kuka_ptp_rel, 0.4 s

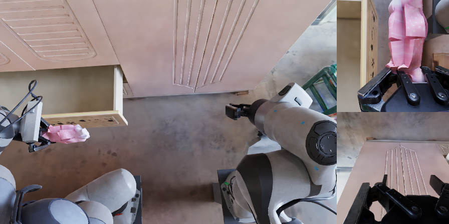R joints 6 -87 11 -164 7 108 8, 247 -202 805, 50 1 -86, -1 100 0, 88. L joints 25 -26 25 -152 0 114 -46, 233 496 604, -3 -30 -95, -100 -4 4, 30. Camera 31 47 1445, 31 -1 -95, -7 -100 -1

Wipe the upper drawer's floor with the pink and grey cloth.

R: GRIP(87.7)
L: PTP_REL {A1 2.55, A2 6.08, A3 1.65, A4 -3.66, A5 -1.09, A6 8.46, A7 6.16}
L: GRIP(0.4)
